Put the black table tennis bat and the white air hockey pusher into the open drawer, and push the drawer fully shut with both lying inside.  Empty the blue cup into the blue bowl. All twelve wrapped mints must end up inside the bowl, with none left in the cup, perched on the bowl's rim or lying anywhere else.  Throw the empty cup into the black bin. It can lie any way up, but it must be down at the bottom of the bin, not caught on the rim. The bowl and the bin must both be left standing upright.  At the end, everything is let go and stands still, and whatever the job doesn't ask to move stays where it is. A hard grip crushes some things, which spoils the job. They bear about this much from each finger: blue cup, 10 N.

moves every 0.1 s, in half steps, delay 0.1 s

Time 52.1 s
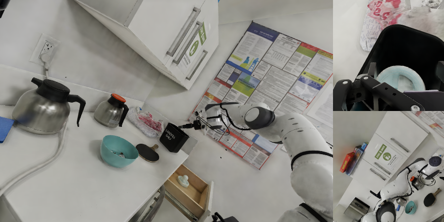C507 R564553553432567528537500593088e622476421

R554428477
R564410466
R569406455
R568406447
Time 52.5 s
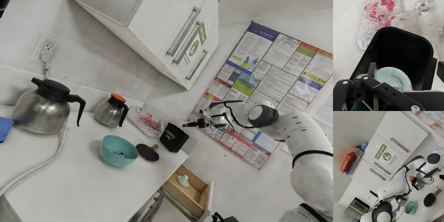C507 R570545553432568529538499592088e624471419

R548436449
R526464454
R511488462
R502500467
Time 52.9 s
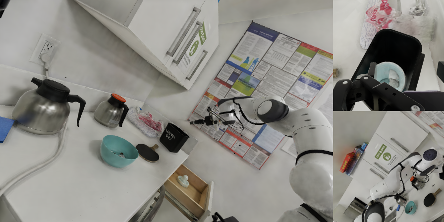C507 R577535551432567529539500592088e627463416

R501502474
R501500478
R500500482
R498502488
